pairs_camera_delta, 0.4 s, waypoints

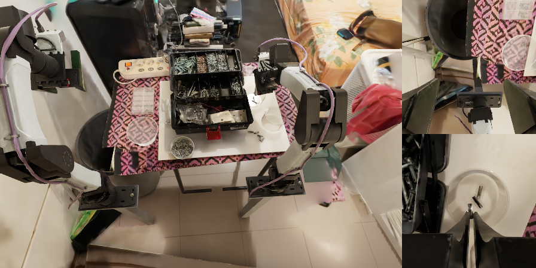R 233 -175 951, -22 -7 97, 96 -20 21, 5. L -402 -140 692, -2 0 100, 100 -6 2, 87. Camera 836, -1 -46 -89

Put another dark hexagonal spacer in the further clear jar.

R: position x=-3 y=-5 z=+35 rotation rx=+1.4 ry=-2.1 rz=-1.1 grip=-5 | L: position x=+0 y=+0 z=+0
